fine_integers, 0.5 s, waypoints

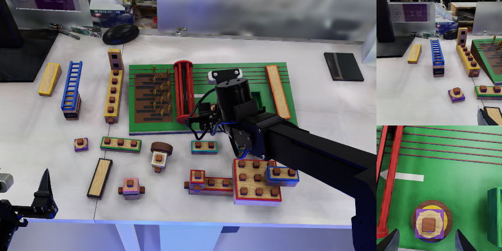R 478 -65 80, 74 17 -65, 24 -97 1, 48. L 246 308 131, 99 3 -13, 3 -100 1, 88. Camera -10 8 700, 57 0 -82, 7 -100 5
47805,-6499,7999,-27573,-3393,-12665,4784,24625,30769,13094,-23483,-384,-20676,8780

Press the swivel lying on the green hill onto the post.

49418,-6138,4911,-27655,-3378,-12727,4768,24625,30769,13095,-23483,-384,-20677,8780
